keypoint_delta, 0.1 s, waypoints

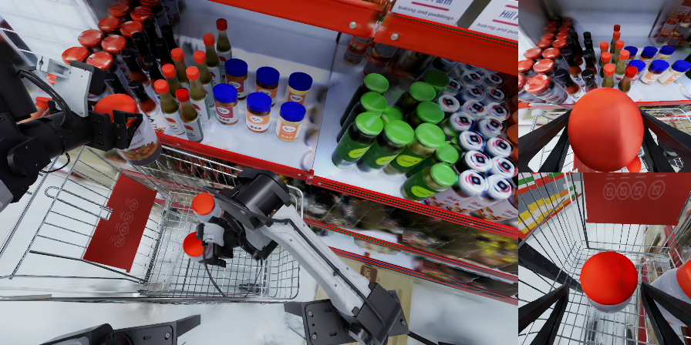R -128 792 151, -84 53 -9, -7 6 100, 98. L -255 381 322, 26 52 81, 96 -2 -29, 82. Camera 583, 5 88 46, 100 -6 0

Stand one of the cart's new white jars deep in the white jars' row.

R489505500495501507501497507 L501501499459501513537498489
